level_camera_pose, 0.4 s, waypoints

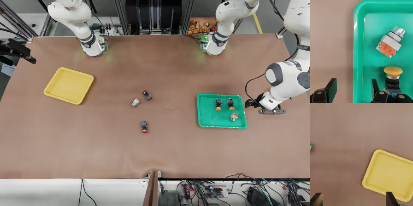R -511 403 312, 3 100 9, -100 3 -7, 84. L 624 826 271, 4 100 0, -100 4 2, 49. Camera 939, -2 94 34, 100 2 0
R372601328503600509400503493084 L656707318504600500400504502049

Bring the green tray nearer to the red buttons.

L656713315500600500400500504050
